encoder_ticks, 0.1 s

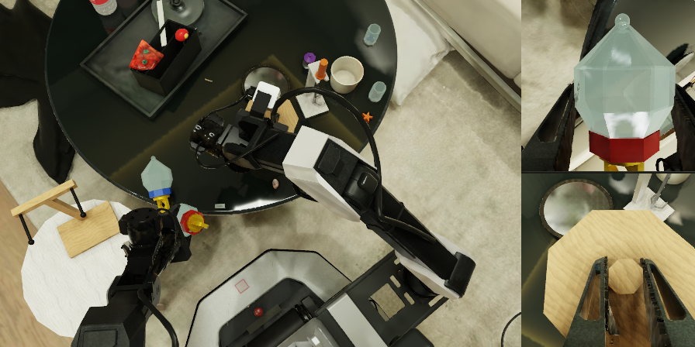R joints 25 141 -111 52 -53 81, 464 -261 154, 41 -68 -61, -85 -52 1, 22. L joints -34 135 -71 -13 -15 -105, 399 17 81, 35 -55 -75, 81 -23 55, 66. Camera 167 -18 992, 23 -17 -96, -59 -81 0
2336,3657,786,2643,1446,2969,22,1657,3578,1237,1900,1873,858,66

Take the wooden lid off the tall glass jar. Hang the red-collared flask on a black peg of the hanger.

2335,3637,786,2641,1452,2953,8,1628,3619,1157,1911,1860,731,52
